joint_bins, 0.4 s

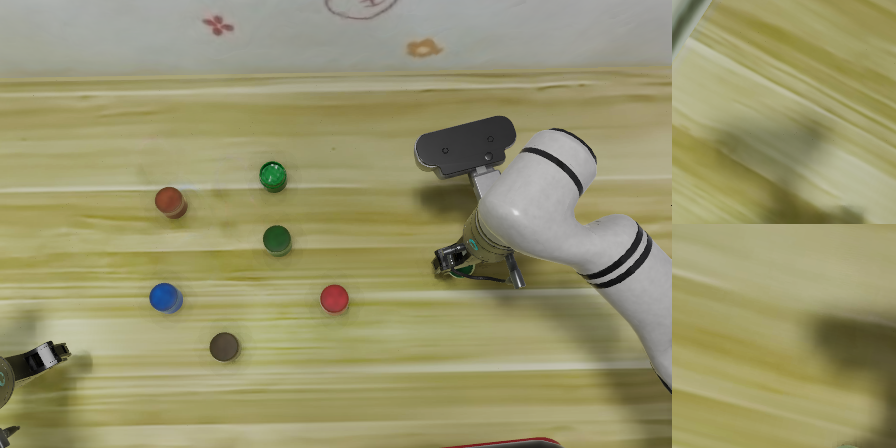R joints 40 116 -105 -88 -148 -109 212, 291 -141 35, 0 0 -100, 17 -99 0, 46. L joints -5 -59 112 124 120 79 -248, 217 357 88, 14 6 -99, 41 -91 0, 46. Camera 157 32 863, 23 -3 -97, -11 -99 0

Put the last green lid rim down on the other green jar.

125 129 125 133 126 135 126 184 128 128 128 128 128 128 128 183
